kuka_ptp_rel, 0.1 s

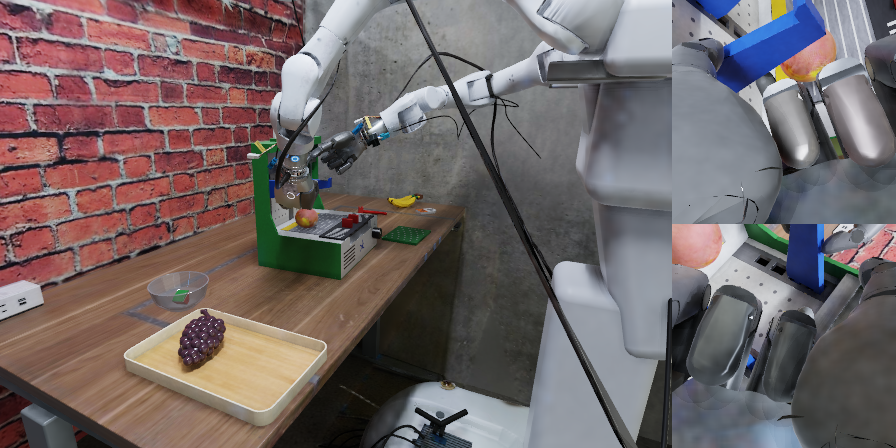R joints 19 -49 -89 -122 88 -21 -56, 587 74 279, 28 91 -31, -72 41 56, 45, tips -23 -129 249, -21 -184 250, -3 -137 150, 18 -140 143, 34 -152 127. L joints -68 -12 -156 -96 161 27 -34, 609 140 220, 43 -90 -9, -19 0 -98, 29, tips -45 147 237, -46 186 238, -19 146 142, 0 150 131, 19 159 122. Camera 42 970 418, 45 -85 -28, -88 -47 0

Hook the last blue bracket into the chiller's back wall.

R: GRIP(46.8)
L: PTP_REL {A1 0.02, A2 0.05, A3 0.04, A4 0.11, A5 0.04, A6 0.10, A7 -0.01}
L: GRIP(0.0)
